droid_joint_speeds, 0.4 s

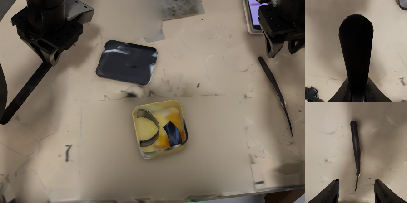R joints -2 135 123 -85 2 -15, 431 -252 93, -12 -3 -99, 22 -97 0, 37. L joints -11 132 117 -83 -7 19, 412 174 94, -12 16 -98, -52 -85 -7, 12. Camera -7 -14 695, 48 0 -88, 0 -100 0

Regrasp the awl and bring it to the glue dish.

[0.01, 0.31, 0.14, -0.16, 0.08, 0.02, 0.58, 0.00, 0.00, 0.00, 0.00, 0.00, 0.00, 1.00]
